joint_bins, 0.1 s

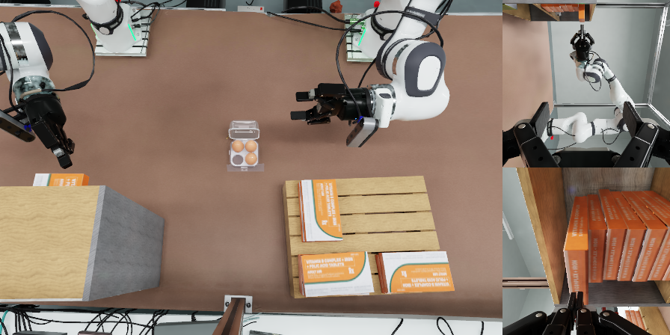R joints 6 -2 -3 -137 142 128 -64, 657 -391 390, 85 52 0, 0 1 -100, 5. L joints 4 6 -20 -128 -103 105 45, 512 128 407, 7 -100 1, 0 1 100, 87. Camera 876 35 1040, -32 0 -95, -2 100 0

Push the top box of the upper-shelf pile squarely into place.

128 129 128 129 128 128 128 11 128 128 128 128 128 128 128 254
